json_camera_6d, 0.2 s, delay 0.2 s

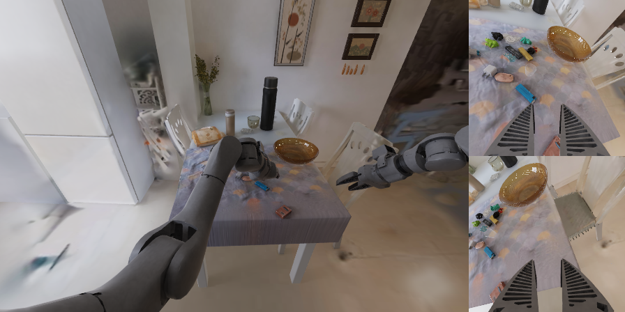R 458 121 781, -22 39 89, 92 38 6, 49. L 155 92 824, 37 29 88, 93 -20 -32, 50. Base. Head 0 33. Camera 664, 0 -84 -54
{"right": {"position": [0.458, 0.121, 0.781], "rotation": [0.313, -0.839, 0.445, 0.925, 0.376, 0.057], "gripper": 0.049}, "left": {"position": [0.155, 0.092, 0.824], "rotation": [-0.085, -0.935, 0.344, 0.926, -0.201, -0.319], "gripper": 0.050}, "base": [0.000, 0.000, 0.000], "head": [0.000, 0.574]}

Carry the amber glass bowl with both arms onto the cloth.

{"right": {"position": [0.458, 0.120, 0.781], "rotation": [0.314, -0.839, 0.445, 0.925, 0.376, 0.057], "gripper": 0.050}, "left": {"position": [0.155, 0.092, 0.824], "rotation": [-0.084, -0.936, 0.343, 0.927, -0.200, -0.319], "gripper": 0.050}, "base": [0.019, -0.005, 0.002], "head": [0.000, 0.574]}
